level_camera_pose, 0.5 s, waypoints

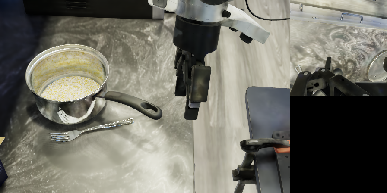R 71 583 521, -11 93 -36, 12 -35 -93, 87. Camera 733, 0 73 68, 100 0 0
R518646380489593464512465407087

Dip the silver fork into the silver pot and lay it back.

R514664392466586461532472409087
